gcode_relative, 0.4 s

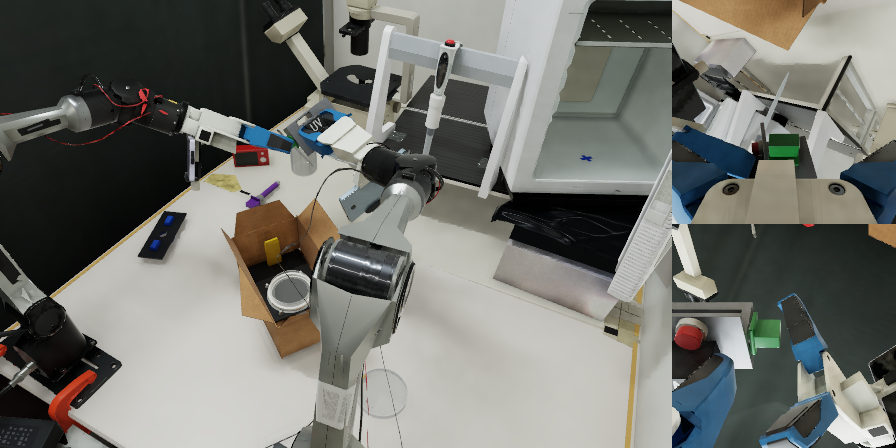R 483 11 296, 48 84 -25, -86 39 -34, 33. L 449 64 253, 50 -71 -49, 53 70 -47, 24. Camera -208 -416 820, 63 35 -69, 48 -88 -1

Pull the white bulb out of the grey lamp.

T1 G91 G1 X-0.5 Y-1.1 Z-1.4 A2.8 B-1.1 C1.3 S20.6
T2 G91 G1 X-5.0 Y4.4 Z-1.5 A-5.0 B2.4 C-1.8 S11.6
